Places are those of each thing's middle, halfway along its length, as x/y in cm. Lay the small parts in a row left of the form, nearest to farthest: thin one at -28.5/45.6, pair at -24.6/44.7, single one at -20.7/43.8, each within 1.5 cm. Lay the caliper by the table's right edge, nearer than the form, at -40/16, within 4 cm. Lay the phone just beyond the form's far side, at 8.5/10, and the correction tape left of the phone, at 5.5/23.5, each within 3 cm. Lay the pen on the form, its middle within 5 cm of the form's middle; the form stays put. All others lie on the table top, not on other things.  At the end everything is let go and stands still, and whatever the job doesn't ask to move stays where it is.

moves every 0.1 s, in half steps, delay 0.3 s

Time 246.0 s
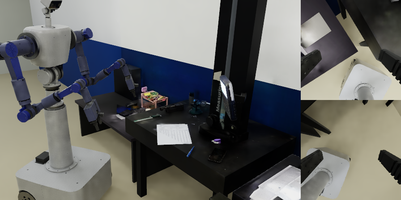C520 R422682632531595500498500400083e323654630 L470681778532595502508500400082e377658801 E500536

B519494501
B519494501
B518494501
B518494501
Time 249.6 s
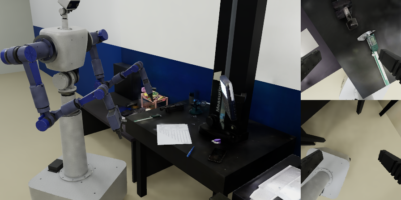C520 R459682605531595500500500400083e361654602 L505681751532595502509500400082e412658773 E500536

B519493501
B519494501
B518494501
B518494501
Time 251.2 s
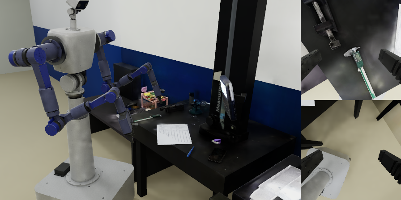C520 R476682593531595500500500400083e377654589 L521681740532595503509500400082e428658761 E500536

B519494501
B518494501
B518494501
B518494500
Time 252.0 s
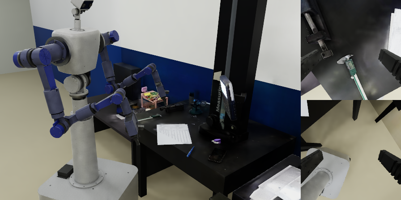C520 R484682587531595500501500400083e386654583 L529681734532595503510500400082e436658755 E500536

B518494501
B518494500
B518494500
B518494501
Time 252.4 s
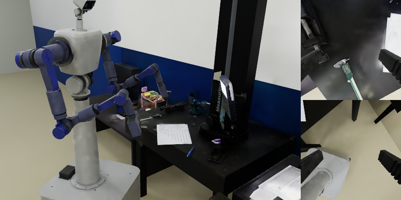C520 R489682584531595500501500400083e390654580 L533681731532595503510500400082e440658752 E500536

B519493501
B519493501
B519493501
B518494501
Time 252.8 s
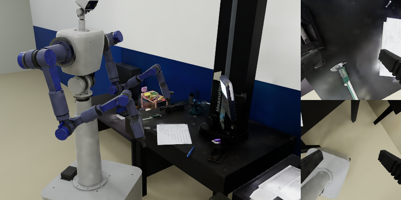C520 R492682581531595500501500400083e393654577 L536681728532595503510500401082e443658750 E500536

B518494501
B518494501
B518493501
B519493501
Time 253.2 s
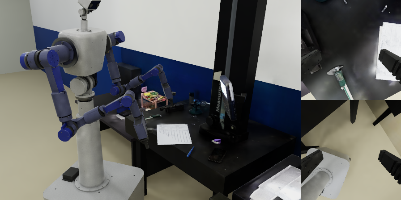C520 R497682578531595500501500400083e398654574 L541681725532595503510500401082e447658746 E500536

B519493500
B519494500
B519494501
B518494501
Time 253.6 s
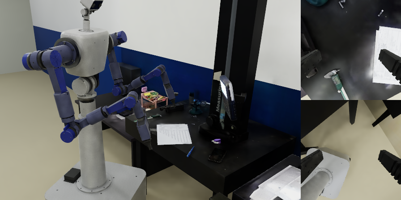C520 R501682575531595501501500400083e402654571 L545681722532595503510500401082e451658743 E500536

B518494501
B518494501
B518494501
B518493501
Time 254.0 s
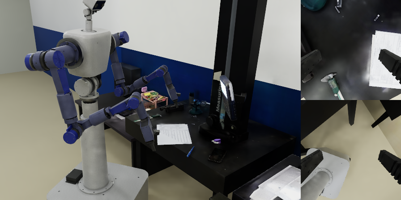C520 R505682572531595501501500400083e407654568 L549681719532595503510500401082e455658740 E500536

B518493501
B514495501
B509497500
B505498500
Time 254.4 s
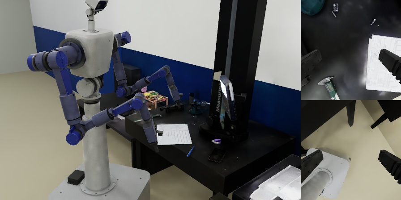C520 R509682569531595501501500400083e411654565 L553681717532595503511500401082e459658737 E500536

hold
hold
hold
hold
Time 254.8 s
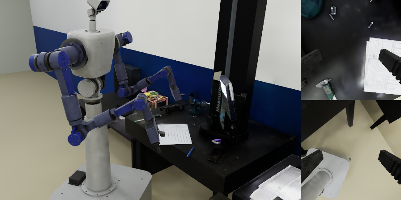C520 R512682568531595501502500400083e413654563 L555681715532595503511500401082e462658736 E500536

L513512489500512506460
L527522480500522513460
L545528471500534517460
L557536463501542521467
L564538460504544522480
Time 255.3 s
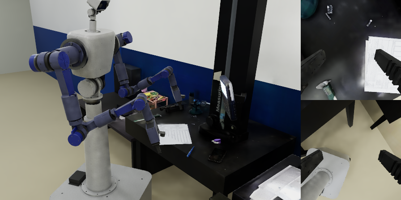C520 R512682568531595501502500400083e413654563 L556683713529596501505500400062e465657736 E500536

L563540461506544523491
L563538463507542521500
L559538464507542519500
L539538478507526513500
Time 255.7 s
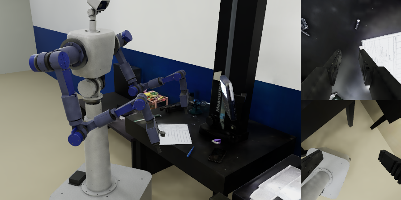C520 R512682568531595501502500400083e413654563 L568692706512599497473500404023e483652735 E500536

L525532487504512505500
L510516492501506502500
hold
hold
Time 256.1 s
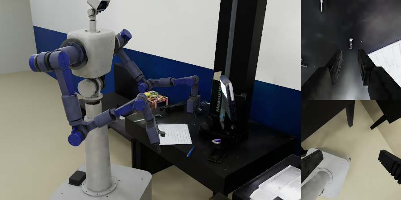C520 R512682568531595501502500400083e413654563 L578700699500600500450500413021e499644732 E500536

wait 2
L500518500
L500536500500498500500
L500536500
L500530500
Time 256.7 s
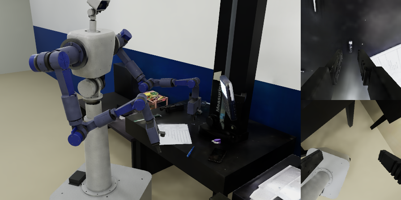C520 R512682568531595501502500400083e413654563 L578702699499600500449500414021e500643732 E500536

L500522500
L498516501
L500508500500500500479
L500502500500500500479
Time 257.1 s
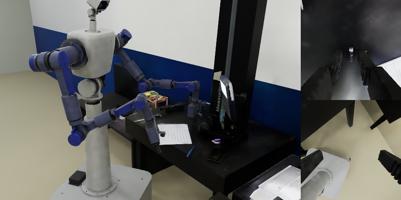C520 R512682568531595501502500400083e413654563 L579708699499600500450500414021e499643732 E500536

L501500502500500500491
hold
hold
hold
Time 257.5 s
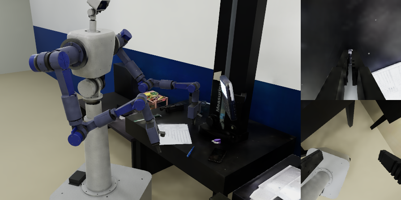C520 R512682568531595501502500400083e413654563 L579710699499600500450500414004e499643732 E500536

L500478500
L500456500
L499472498
L500494500
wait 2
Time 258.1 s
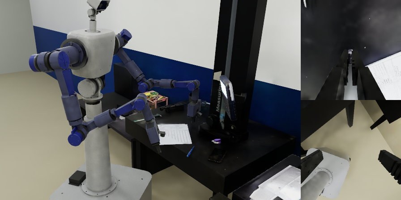C520 R512682568531595501502500400083e413654563 L578706699499600500449500414004e499643732 E500536

L496500512500478500497
L492498524500458500497
L488496538500442500497
L485498548500428500497
L483498548502426499497
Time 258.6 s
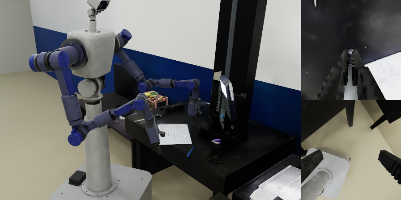C520 R512682568531595501502500400083e413654563 L578705701499600500460500408004e498644732 E500536

L483498548502426499497
L483500548500426500497
L483504547500426500497
L489520534500450500497
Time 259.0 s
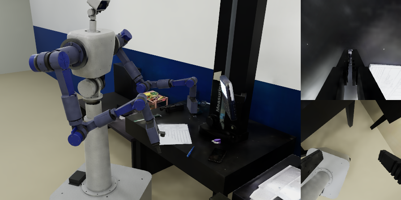C520 R512682568531595501502500400083e413654563 L575704711500600501514501401004e493647733 E500536

L492534520500472500497
L496528508500486500497
L499520503
L500508500500500500514
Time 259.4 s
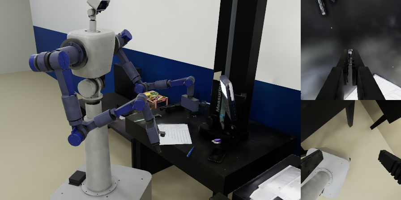C520 R512682568531595501502500400083e413654563 L573706719500600500556500417004e489650733 E500536

L500504500500500500508
hold
hold
hold
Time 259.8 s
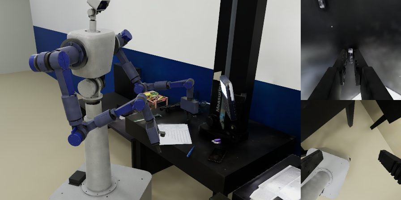C520 R512682568531595501502500400083e413654563 L572709719500600500559500419011e488650733 E500536

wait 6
L503478501500510500500
L506456500500520500500
L517464500500554500530
L530478502500586500530
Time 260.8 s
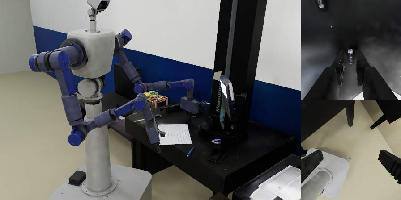C520 R512682568531595501502500400083e413654563 L572709720499600500558501418012e488650733 E500536

L533488509500596500518
L534494513500598500500
L534496524500596500500
L533494533500596500500
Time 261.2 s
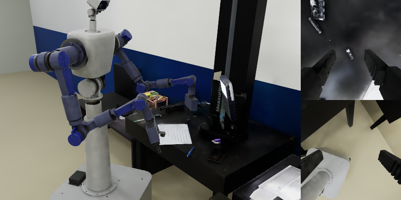C520 R512682568531595501502500400083e413654563 L576703720499600500512500401041e493648738 E500536

L529494541500594500500
L527494546500590500500
L522496539500572500500
L518496532500556500500
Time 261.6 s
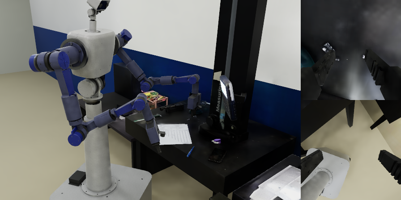C520 R512682568531595501502500400083e413654563 L583702725499600500440499420042e501644748 E500536

L510498516500528500500
L504498505
hold
hold
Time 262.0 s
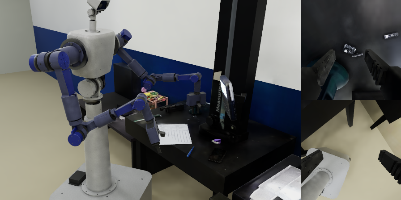C520 R512682568531595501502500400083e413654563 L587702732499600500409499459042e505641756 E500536

hold
L499514496500514500500
L500528494500526500500
L499534496500520500500
L499534498500512500500
L499526498500506500500
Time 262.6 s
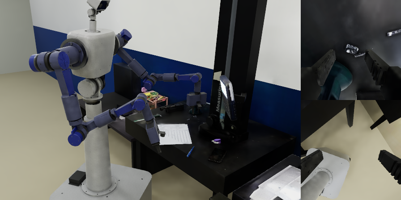C520 R512682568531595501502500400083e413654563 L588703732499600500406499467042e505640757 E500536

L499518498
L500510500500502500470
L500502500500502500470
L500500500500500500481
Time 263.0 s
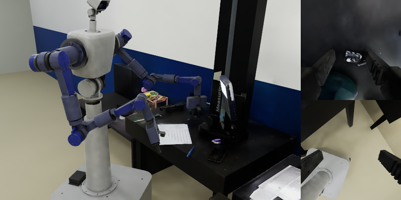C520 R512682568531595501502500400083e413654563 L588709731500600500403500474042e505641757 E500536

L500500500500500500489
L498500501500500500489
L498500501500500500489
L500476500
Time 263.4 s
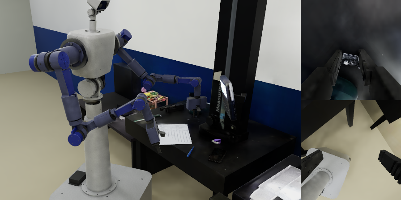C520 R512682568531595501502500400083e413654563 L588710731500600500403500475023e505641757 E500536

L500452500
L502468499
L502492499
hold
hold
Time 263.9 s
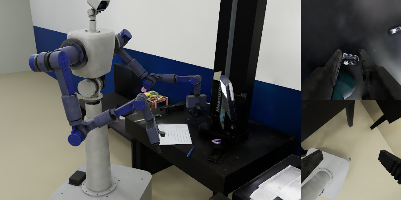C520 R512682568531595501502500400083e413654563 L587705731499600500403499476023e505641757 E500536

L472498493500486500490
L447496487500472500490
L421502481501462502490
L409502477500454500490
L428520481500468500490
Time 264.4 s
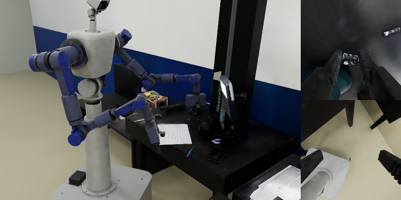C520 R512682568531595501501500400083e413654563 L584703730500600500405500468023e502642757 E500536

L455536488500482500490
L477532495500490500490
L493524498
L500512500500500500514
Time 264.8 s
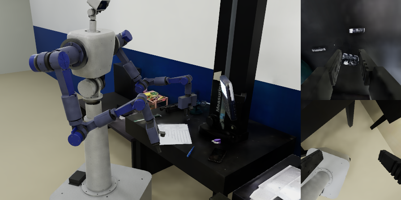C520 R512682568531595501502500400083e413654563 L569706727500600501417500444023e490650756 E500536

L500502500500500500508
hold
hold
hold
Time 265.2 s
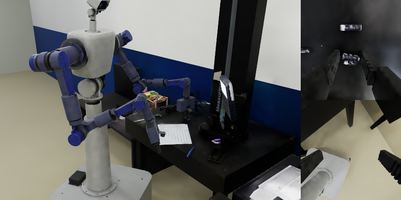C520 R512682568531595501502500400083e413654563 L567710726500600500419500441031e487651756 E500536

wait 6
L501482502500506500500
L503462501500512500500
L513464508500540500487
L524474515500568500487
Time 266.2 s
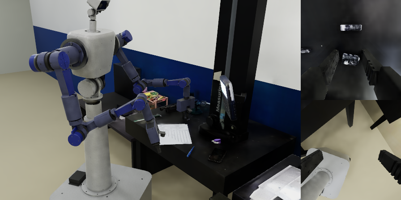C520 R512682568531595501502500400083e413654563 L567709726499600500419500442031e487651756 E500536

L530484519500578500493
L530494519500582500500
L530496519500584500500
L531494521500584500500
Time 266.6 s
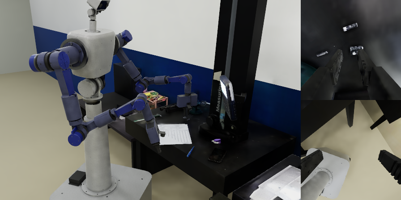C520 R512682568531595501502500400083e413654563 L569703727499600500405499469021e491649760 E500536

L530494519500580500500
L530496519500580500500
L524496515500566500500
L519496512500548500500
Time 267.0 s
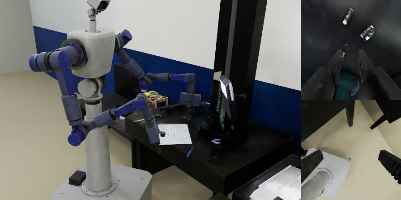C520 R512682568531595501502500400083e413654563 L575702731499600500406499534020e498643768 E500536

L511498507500524500500
L503500503
hold
hold
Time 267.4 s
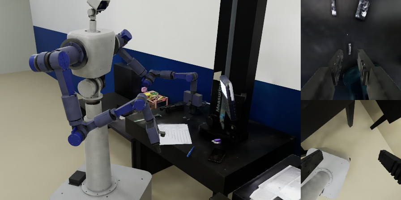C520 R512682568531595501502500400083e413654563 L580702734499600500435499576020e503638772 E500536

L504516501
L507534502500504500500
L504534501
L502528499
L499522498
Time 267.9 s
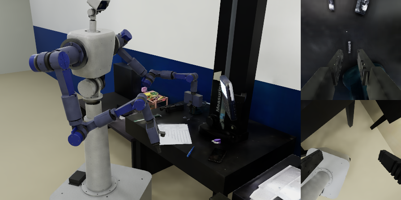C520 R512682568531595501502500400083e413654563 L581704735499600500436499577020e504638772 E500536

L500518500
L500508500500500500481
L500502500500500500481
L500500500500500500493
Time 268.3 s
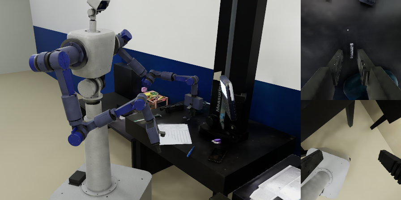C520 R512682568531595501502500400083e413654563 L582709735499600500437500577020e504638771 E500536

hold
hold
hold
L500488500
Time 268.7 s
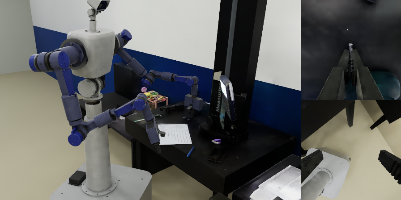C520 R512682568531595501502500400083e413654563 L582710735499600500437500577003e504638771 E500536

L498474501
L500470500
L500470500
L500482500
L501496502
hold
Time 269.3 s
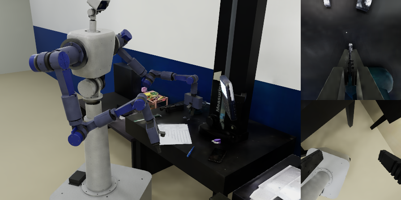C520 R512682568531595501502500400083e413654563 L581706735499600501437499578003e504638771 E500536

hold
L472496499500502500498
L443494501500504500498
L413500506500506500498
L396502507500508500498
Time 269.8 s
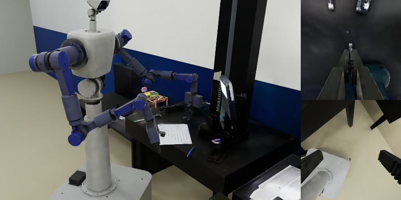C520 R512682568531595501502500400083e413654563 L581704734499600500437499578003e504637772 E500536

L422524507
L456540503
L482532502
L494524502
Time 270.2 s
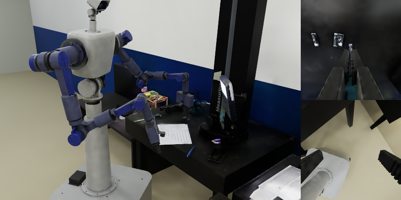C520 R512682568531595501502500400083e413654563 L564704734500600500441500581003e492643780 E500536

L500512500500502500514
L500504500500502500508
hold
hold
